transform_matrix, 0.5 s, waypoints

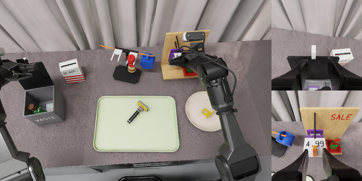R 449 -201 279, 75 4 -66, 5 -100 0, 23. L 426 408 287, 75 9 -65, 15 -99 2, 34. Camera 17 -8 848, 46 0 -89, -3 -100 -2
right matrix: 0.661 0.052 0.748 0.449 0.033 -0.999 0.040 -0.201 0.749 -0.002 -0.662 0.279; gripper: 0.023
left matrix: 0.644 0.146 0.751 0.426 0.113 -0.989 0.095 0.408 0.757 0.024 -0.653 0.287; gripper: 0.034

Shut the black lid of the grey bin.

right matrix: 0.663 0.054 0.747 0.449 0.031 -0.999 0.045 -0.201 0.748 -0.007 -0.664 0.279
left matrix: 0.607 0.165 0.778 0.431 0.101 -0.986 0.130 0.415 0.789 0.000 -0.615 0.296
